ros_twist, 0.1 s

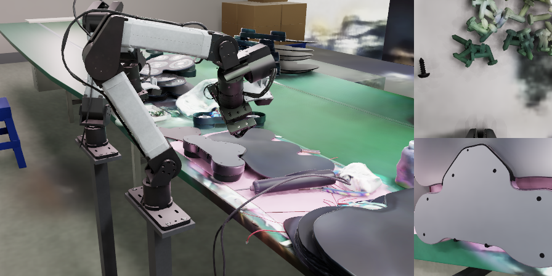R 234 -171 177, 39 53 -75, -4 -80 -59, 98. L 253 494 15, 16 12 -98, 3 -99 -11, 5. Camera -371 -1055 526, 48 80 -35, 86 -52 0

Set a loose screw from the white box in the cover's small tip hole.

right_twist: {linear: {x: 0.000, y: 0.000, z: 0.000}, angular: {x: 0.00, y: 0.00, z: 0.00}}
right_gripper: {position: 0.098}
left_twist: {linear: {x: 0.000, y: 0.000, z: 0.000}, angular: {x: 0.00, y: 0.00, z: 0.00}}
left_gripper: {position: 0.000}
